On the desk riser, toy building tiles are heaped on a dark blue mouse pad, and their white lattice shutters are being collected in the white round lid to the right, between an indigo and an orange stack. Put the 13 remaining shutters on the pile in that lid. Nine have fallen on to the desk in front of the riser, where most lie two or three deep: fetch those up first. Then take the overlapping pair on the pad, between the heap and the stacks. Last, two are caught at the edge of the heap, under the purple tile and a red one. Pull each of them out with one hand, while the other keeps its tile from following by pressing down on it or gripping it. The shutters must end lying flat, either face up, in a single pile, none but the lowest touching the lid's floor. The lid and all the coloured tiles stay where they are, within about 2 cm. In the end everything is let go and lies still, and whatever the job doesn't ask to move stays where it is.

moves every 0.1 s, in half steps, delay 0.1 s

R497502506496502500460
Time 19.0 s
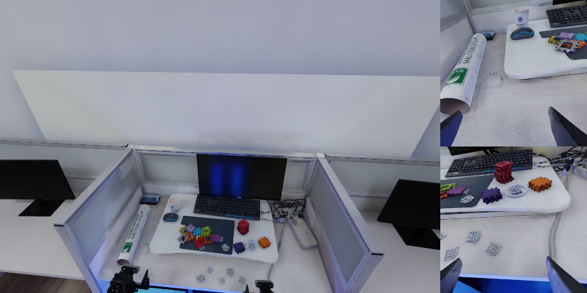C530 R542753374491535593599514505087 L404752387509528596599507489088

R492502515490504501460
R483506532472512505473
R477510547456522507492
R474520555445530508500
R474530555439534511500
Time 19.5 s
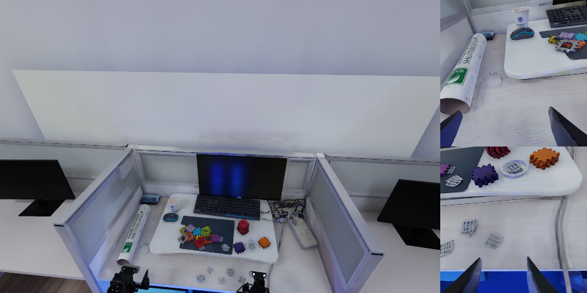C530 R537759381498563578599514491046 L404752387509528596599507489088

R475542549433534512500
R474552541429532510500
R475552531433528510500
R480550520439526509500
R487540510450520506500
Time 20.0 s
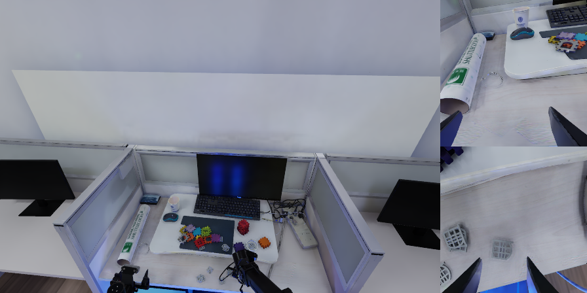C530 R531770393507594535592507462046 L404752387509528596599507489088

R492532501460516504500
R495518494476510503500
R497510492490504501500
R499502494
R500500496
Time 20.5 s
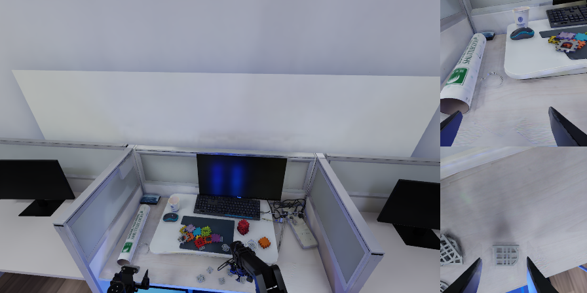C530 R530775394507598518590502455046 L404752387509528596599507489088

R500502496
R500500496
R500500496
R500500496
R500500496
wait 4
R498510500
R498518502500502500500
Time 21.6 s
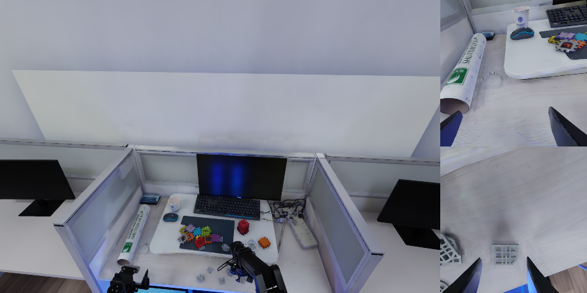C530 R530776393507598517589502455046 L404752387509528596599507489088

R498524504
R499526506
R499522506
R499520506
R499512506500500500476
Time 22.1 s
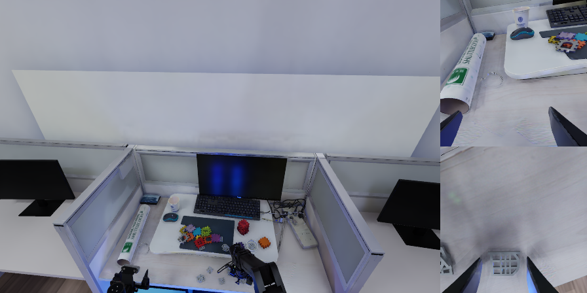C530 R530780394507598518589502455046 L404752387509528596599507489088

R500510502500500500477
R502510496498500500487
R501508494498500500493
R502508496498500500493
R501508494496500500493
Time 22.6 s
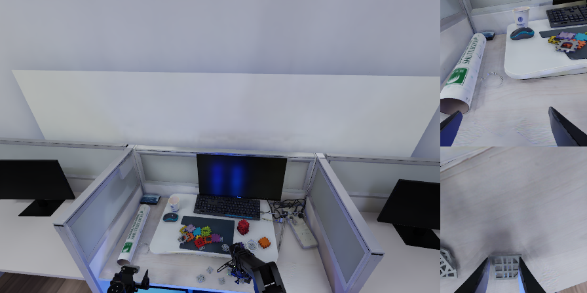C530 R529780395507598519589502455030 L404752387509528596599507489088

R502482496496498500490
R504456498496496500490
R513414525500484500490
R523388548502474500490
R539394580500468498490
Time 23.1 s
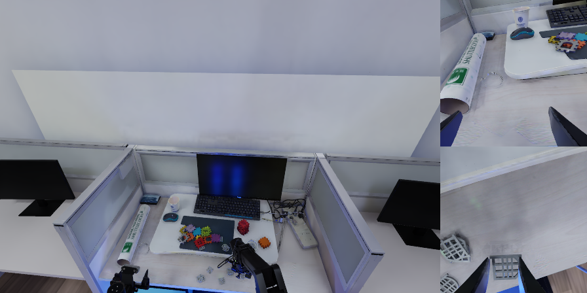C530 R531766400504598519592503461030 L404752387509528596599507489088

R551412599496464496490
R554450607496464498490
R549476599496466498490
R537496578496472498490
R527504561498478500490
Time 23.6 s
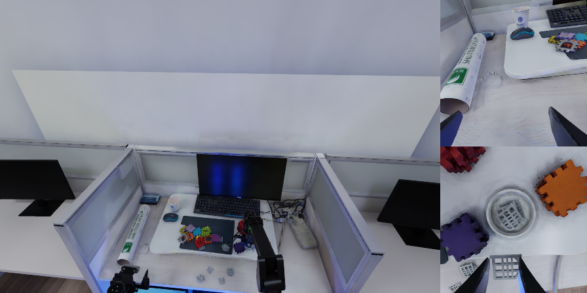C530 R543754425501598519598502483030 L404752387509528596599507489088

R516506536498486500490
R510506521498492500490
R503502508
R500500504
hold
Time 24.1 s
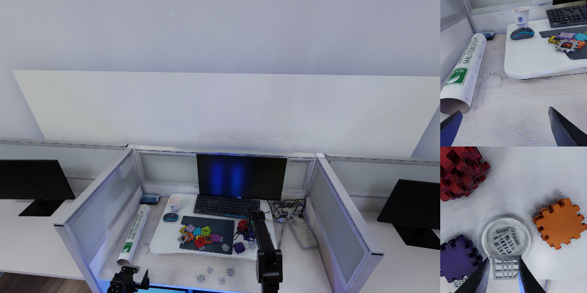C530 R545756429500599517599502488030 L404752387509528596599507489088

hold
hold
hold
hold
hold
hold
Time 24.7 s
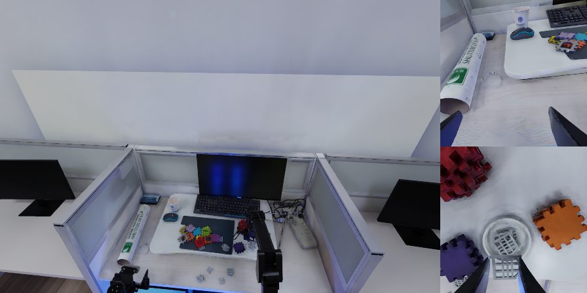C530 R545756430500598517599502489030 L404752387509528596599507489088

R503512506
R503526510
R503534512502500500490
R503536510
R501524506
R500516504
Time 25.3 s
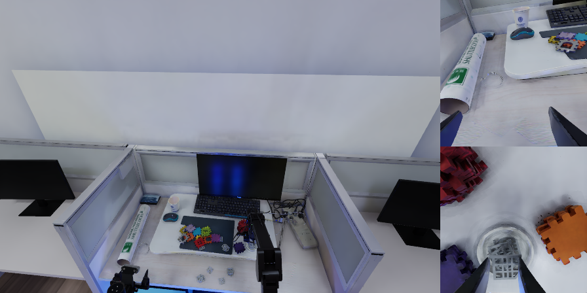C530 R545762431500598517599502489030 L404752387509528596599507489088

R500506502502500500514
R500502502502500500509
R500500502502500500505
hold
hold
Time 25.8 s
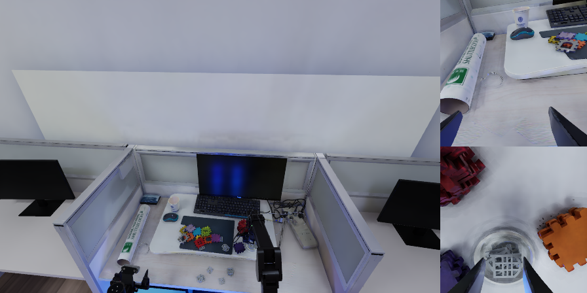C530 R545763431500598518599502489039 L404752387509528596599507489088

hold
R493482493500498500507
R484468486500498500507
R447460454500488500500
R413462425502480500500
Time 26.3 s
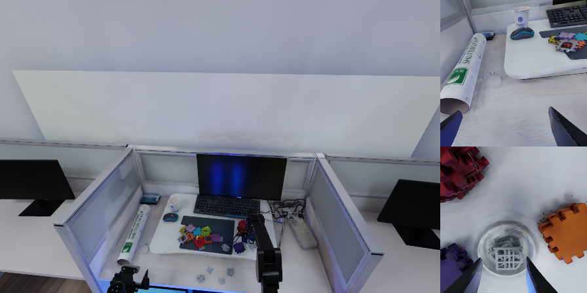C530 R542759428499598518600502492046 L404752387509528596599507489088

R389484404500476500500
R384502402502476500500
R386528402502476500500
R387540404504476500500
R407556422504480500500
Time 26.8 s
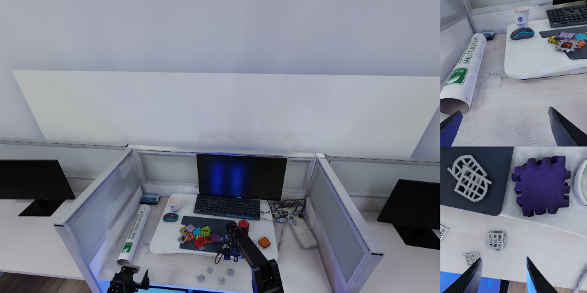C530 R514762402495599516599502516046 L404752387509528596599507489088

R421562438504482500500
R450560463504488500500
R468556481504492500500
R485540496
R494526501
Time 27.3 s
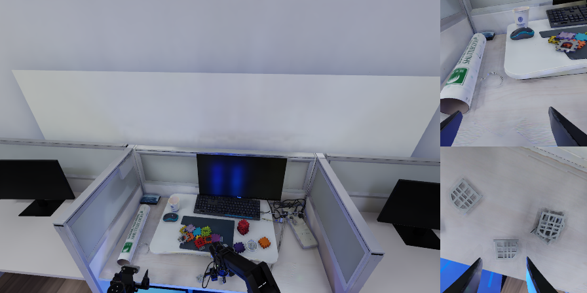C530 R502775392493598516596502527046 L404752387509528596599507489088

R498510502
R500508500
R502504500
hold
hold
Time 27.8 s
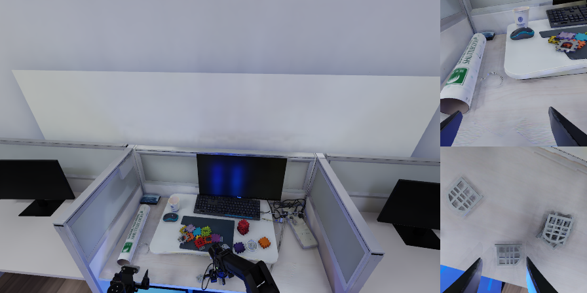C530 R501776392493598517596502527046 L404752387509528596599507489088

R502504500
hold
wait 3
R500516502
R502530504500498500500
R502528502
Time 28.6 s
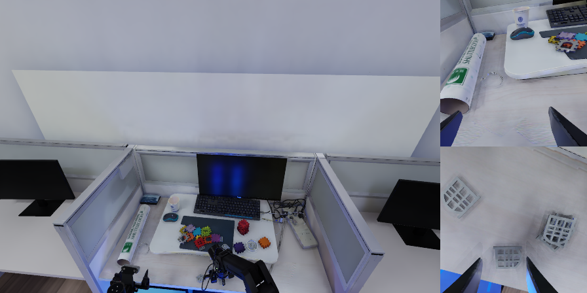C530 R502779392494598517596502526046 L404752387509528596599507489088

R500518504
R498510502502498502477
R502510500500498500477
R504510496498498498487
R505508493496500498493
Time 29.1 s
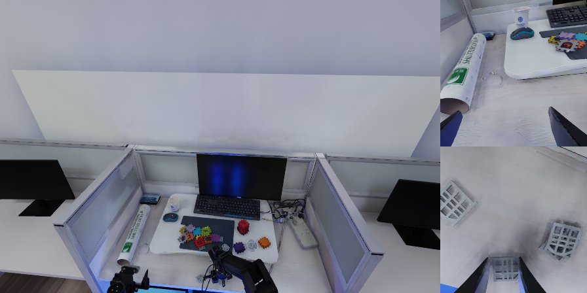C530 R501780394493598520596502527031 L404752387509528596599507489088

R505508493496500498493
R503510492496500498493
R510486497
R516462502496502498490
R539428526496512498490
R558402548500518500490
R584402563498524500490
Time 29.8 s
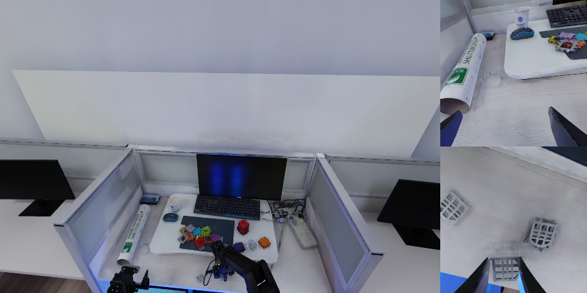C530 R509767401495598520598502517031 L404752387509528596599507489088

R598410569496524500490
R607434577496524500490
R612454580494524501490
R603478575494520501490
R592490568496518500490
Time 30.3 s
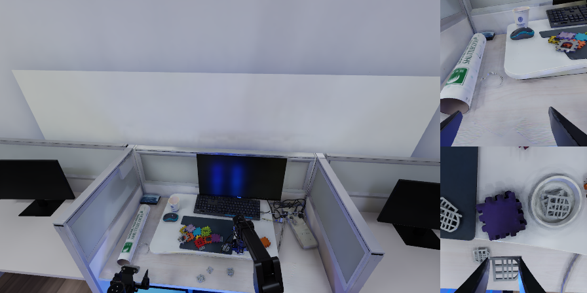C530 R533754420499598520600502497031 L404752387509528596599507489088

R568502551496514500490
R553508540498510502490
R529508521
R515506510
R502500504
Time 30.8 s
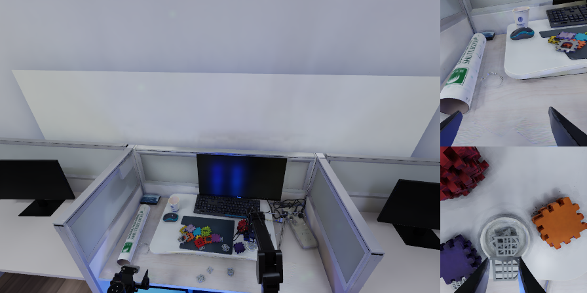C530 R545756429501598518599501488031 L404752387509528596599507489088

hold
R500496502
R500496502
hold
hold
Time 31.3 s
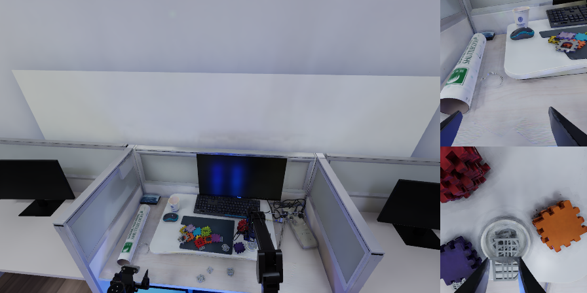C530 R545756430500598519599502489031 L404752387509528596599507489088

hold
R501506506
R502514514
R502526514
R501532512
R501524508
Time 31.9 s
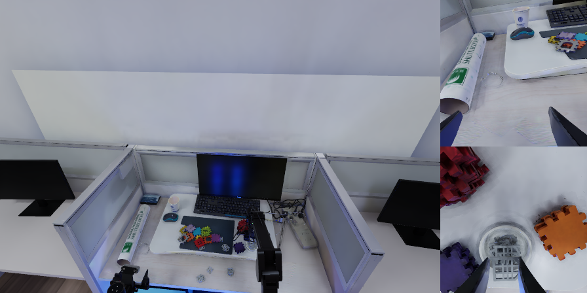C530 R545760431500598518599502489030 L404752387509528596599507489088

R501516506
R500506504502500500514
R500504502502500500509
R500504502502500500505
hold
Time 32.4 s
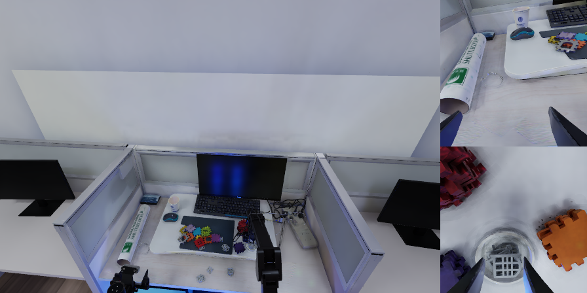C530 R545763432500598518599502489039 L404752387509528596599507489088

hold
hold
R492484497
R483468492500504500500
R443456472500512500500
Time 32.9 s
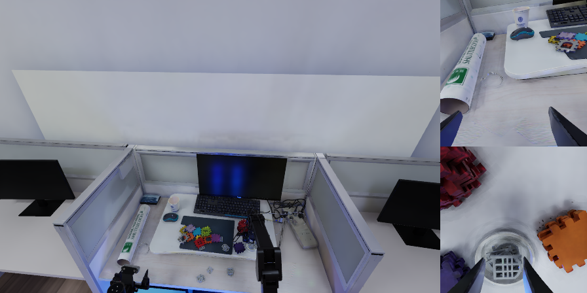C530 R544761431500598518599502489039 L404752387509528596599507489088

R407452456500520500500
R377466441500524500500
R372482436498530500500
R374498436498534498500
R374508436500534498500
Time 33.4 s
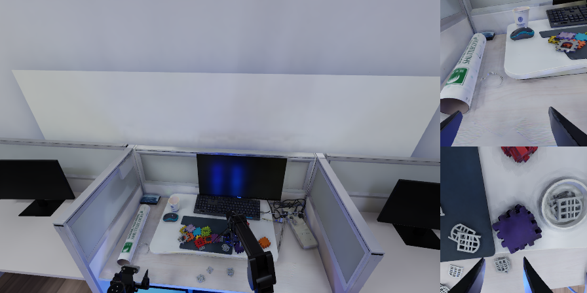C530 R516754419502598518597502474039 L404752387509528596599507489088

R380530437500534498500
R385548440500534498500
R413574457500532498500
R436588471502530498500
R468580487504524500500
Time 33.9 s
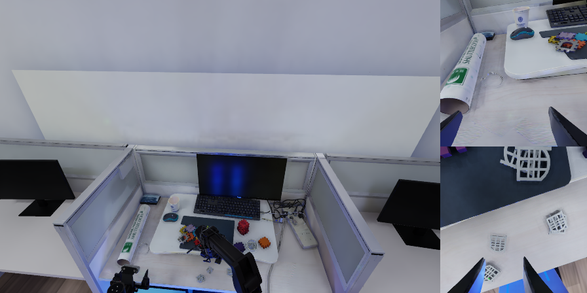C530 R490767406507599516589501455039 L404752387509528596599507489088

R490566499504518500500
R496540504504510500500
R500524504504506498500
R502510502
R502506502
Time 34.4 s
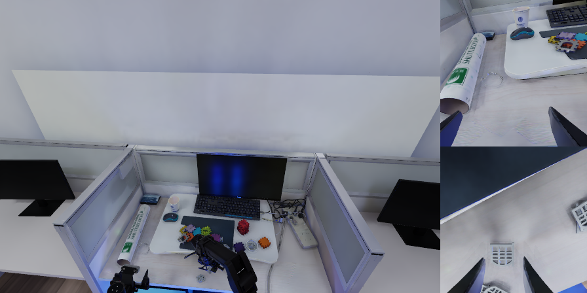C530 R489776406508598517585502448039 L404752387509528596599507489088

R502504500
R504504500
hold
R504502500
hold
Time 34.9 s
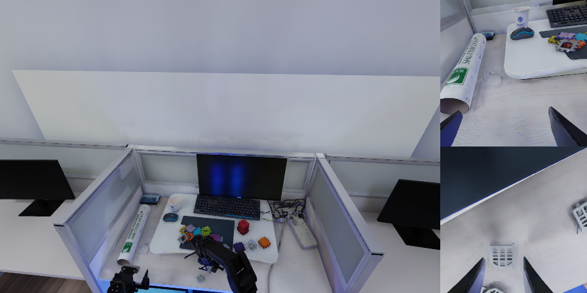C530 R489776406508598517585502448039 L404752387509528596599507489088

hold
hold
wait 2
R498516500
R496530500
R496530500
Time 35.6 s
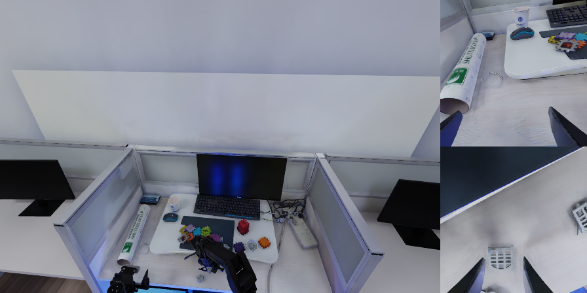C530 R489779406510598517585501448039 L404752387509528596599507489088

R496520502
R498514502500500502481
R498512500498500500481
R504512496496500498490
R503512494496500500494
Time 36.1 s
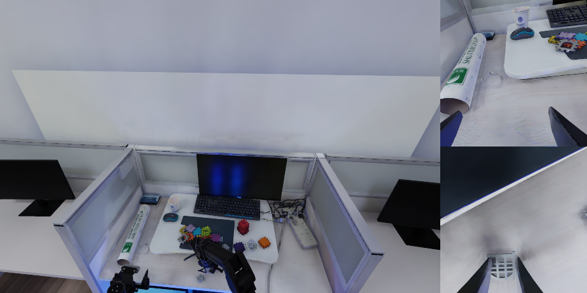C530 R488780407509598519585502448027 L404752387509528596599507489088

R503512494496500500494
R502512496496500500494
R504488496496500500504
R504464496
R518420502496494500500
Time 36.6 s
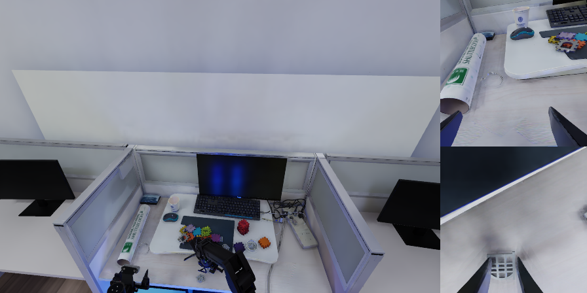C530 R489779406510598517585500448027 L404752387509528596599507489088

R529386511498488502500
R565384527500484502500
R599402535498482500500
R622434545498480498500
R628454550498478500500
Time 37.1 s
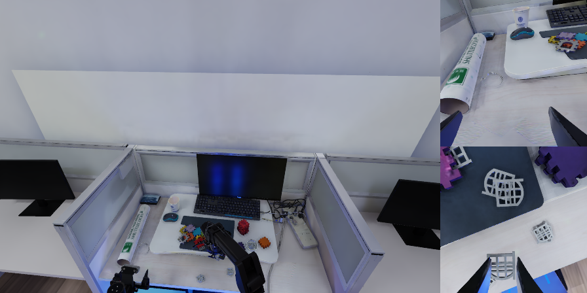C530 R506757414508598518589501455027 L404752387509528596599507489088

R631474552498478500500
R629484554500478502500
R616490549500478502500
R602498547500480502500
R574506536500482502500
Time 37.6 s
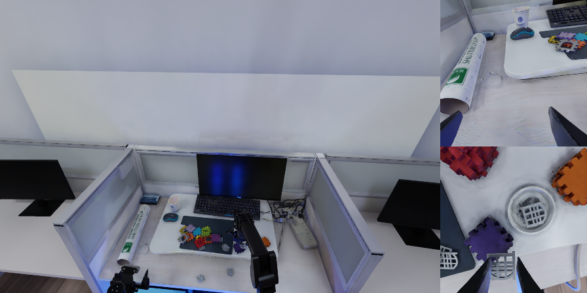C530 R539754426506598517594500467027 L404752387509528596599507489088

R555508528500486502500
R529504521502490504500
R514502515502494504500
R503498510502496504500
R499498506
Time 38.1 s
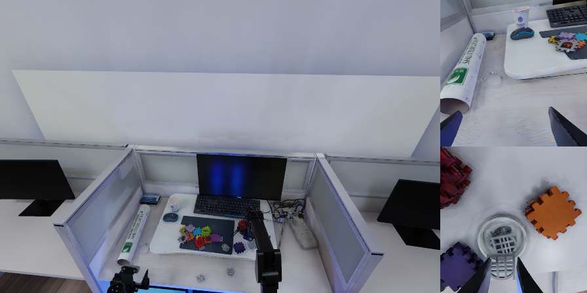C530 R546756429505598517596500471027 L404752387509528596599507489088

R497496506
R497496506
R496496504
R496496504
R498496504
hold
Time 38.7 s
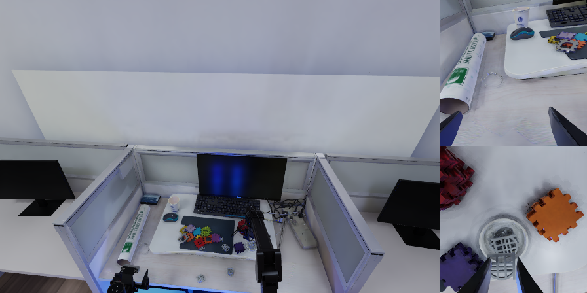C530 R545756430504598517596501472027 L404752387509528596599507489088

hold
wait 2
R500510504
R503520508504500500500
R503530508
R503528506
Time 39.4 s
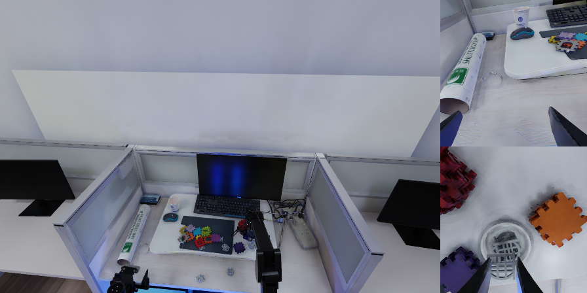C530 R545759431504598519596502472027 L404752387509528596599507489088

R503520506
R500516502
R500510500500500500514
R500506498500500500511
R502504498498500498506
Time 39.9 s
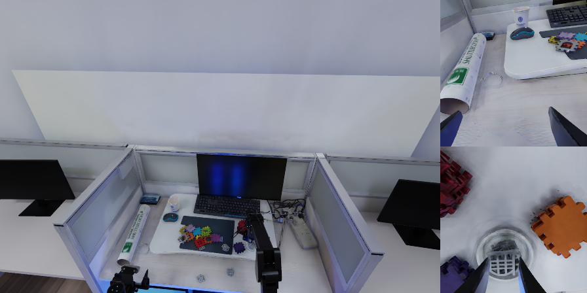C530 R546761432504598520596502472038 L404752387509528596599507489088

hold
hold
R502504496
R491488489498498500500
R480474480498496502500
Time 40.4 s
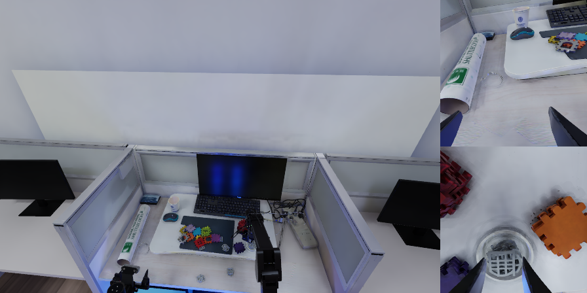C530 R545761431504598519596502472038 L404752387509528596599507489088

R438460451501486506500
R403452424503478512500
R373482410502472516500
R369514406502470516500
R397562429502474514500
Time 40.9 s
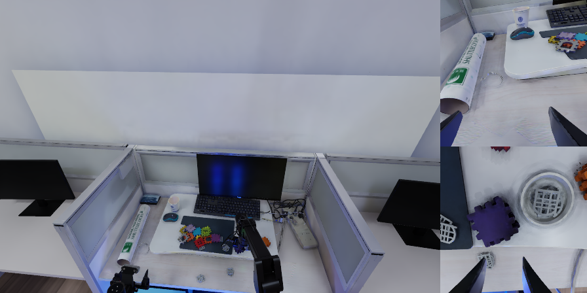C530 R524757413494598517599508490038 L404752387509528596599507489088

R428586454506478515500
R464586484505484511500
R478566500507486509500
R485540510507490507500
R491526505503494506500
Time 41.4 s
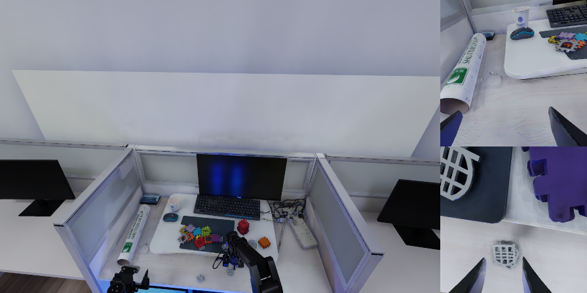C530 R515775405484597517599515503038 L404752387509528596599507489088

R494508505
R496504502
hold
hold
hold
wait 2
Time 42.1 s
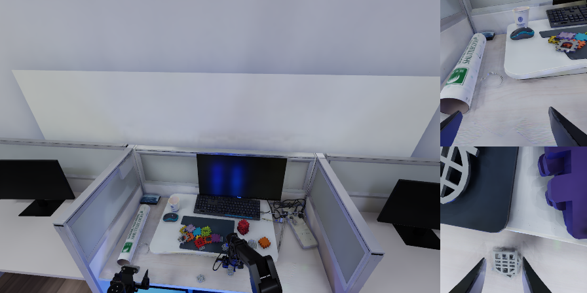C530 R514776406483597518598517504038 L404752387509528596599507489088

hold
hold
R502516500
R504530500
R504528502
R500518504
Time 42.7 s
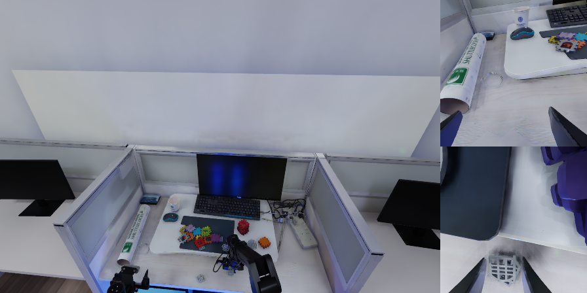C530 R514779406482597518598517504038 L404752387509528596599507489088

R500514502502500500483
R502512498500500498483
R501512492496500498491
R499512490496500498494
R499512492496500498494
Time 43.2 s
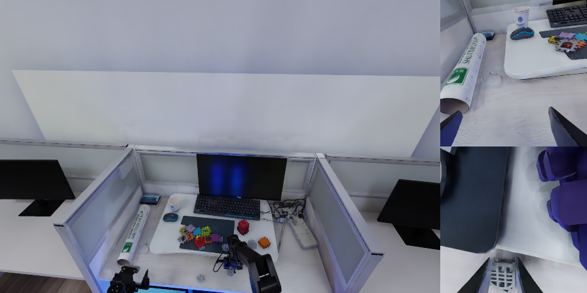C530 R514779407483596520598517505027 L404752387509528596599507489088

R501512492496500500494
R501484492496502500504
R501456492
R514406502496506498500
R527368521500512500500
R568380547498514500500
R602410565496516498500
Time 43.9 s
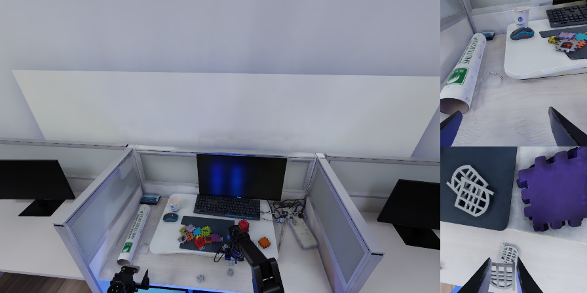C530 R522757415483596522598518497027 L404752387509528596599507489088

R615454574494514499500
R604484567494510499500
R578502552494504501500
R559504542498504500500
R533504522
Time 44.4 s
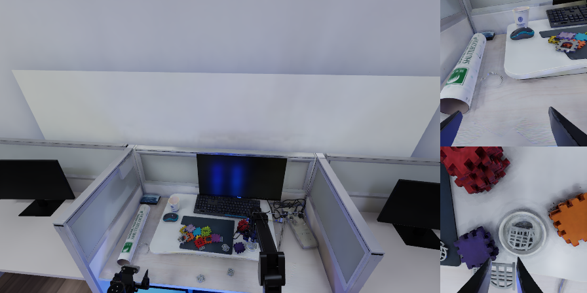C530 R544754430486597521598517488027 L404752387509528596599507489088

R517504512
R504500504
hold
R500496498
hold
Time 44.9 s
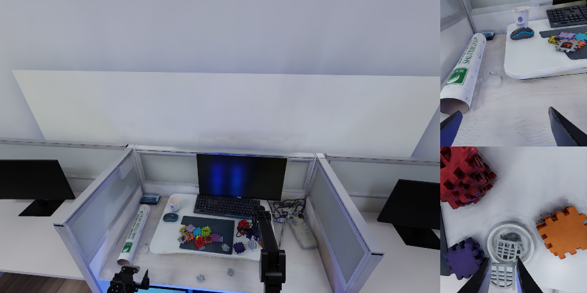C530 R545755431485597521598517489027 L404752387509528596599507489088

R501504508
R502510516504500500500
R502526516
R504534514506500499500
R503528510
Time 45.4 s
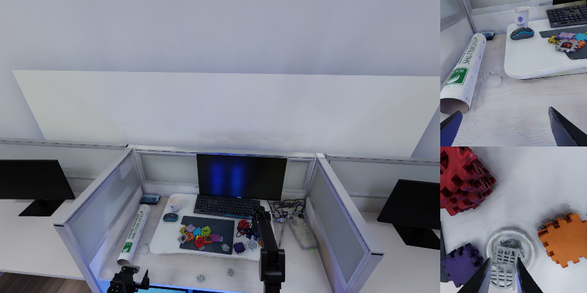C530 R545758433485596522598517489027 L404752387509528596599507489088

R501516506
R501506506502500500514
R500502502500500500511
R500500502500500500506
hold
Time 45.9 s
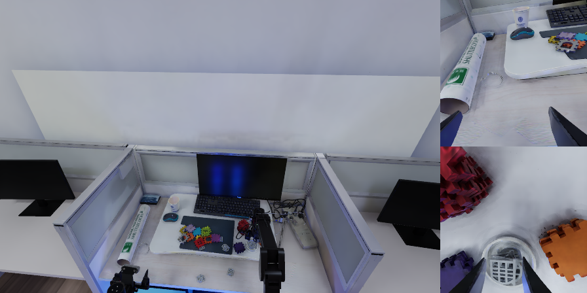C530 R545760434485596523598517489038 L404752387509528596599507489088

hold
hold
R495488494
R489474489500502498500
R459466458500504496500
R430460433500506496500
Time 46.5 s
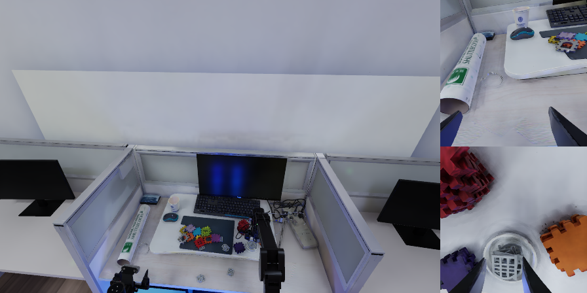C530 R543758431486597521598516489037 L404752387509528596599507489088

R408476416500508496500
R405496410499512494500
R410524412501514492500
R414542419501514494500
R439564444503514494500
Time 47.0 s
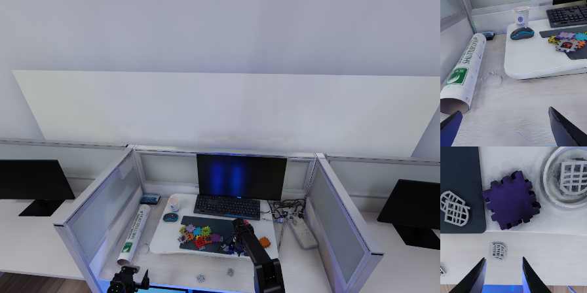C530 R519760408491598519598512485037 L404752387509528596599507489088

R462578466504512496500
R485570490506510495500
R494558503504510496500
R497538506504506498500
R500524504
